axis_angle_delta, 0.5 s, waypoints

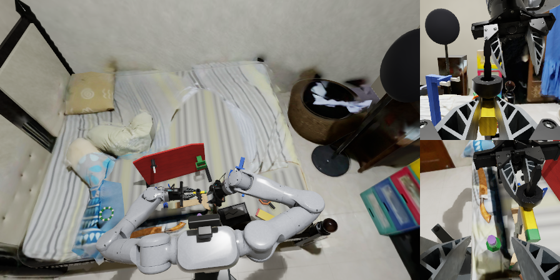R 264 -21 381, -2 65 -76, 99 -9 -10, 42. L 311 39 354, -1 -100 0, -100 1 0, 14. Camera -106 -20 1524, 55 -4 -84, -10 -99 -2

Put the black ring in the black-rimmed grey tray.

right position: 4.5 1.2 3.5; rotation: 0.51 -0.68 0.53 8.8; gripper: 4.8
left position: 0.0 0.0 0.0; rotation: 0.71 0.69 0.16 0.1; gripper: 0.0
